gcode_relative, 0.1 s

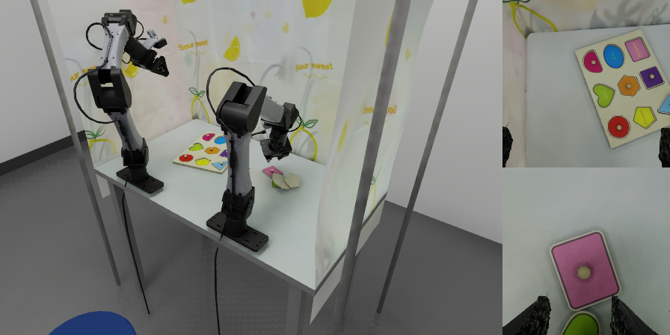R 337 -134 81, 32 34 -88, 79 -62 5, 40. L 217 307 357, 65 -7 -76, -10 -99 0, 93. Camera -633 -763 787, 67 51 -54, 60 -80 0

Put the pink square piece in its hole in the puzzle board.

T1 G91 G1 X0.6 Y-1.7 Z0.1 A-0.1 B0.0 C0.1 S40.7
T2 G91 G1 X0.0 Y0.0 Z0.0 A0.0 B0.0 C0.0 S94.0
